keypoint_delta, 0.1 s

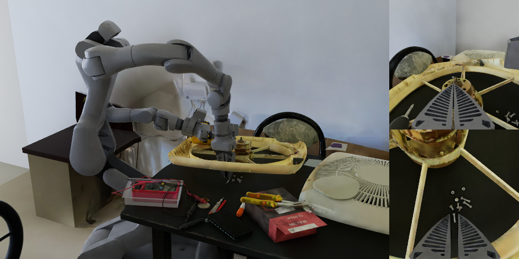R 140 818 1689, 12 99 -8, 80 -14 -58, 14. L 175 732 1878, 96 25 -10, -10 0 -100, 0. Camera 855, 0 34 94, 100 0 0

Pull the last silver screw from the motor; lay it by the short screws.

R497461502497500503504498498 L498504500500503499500503499
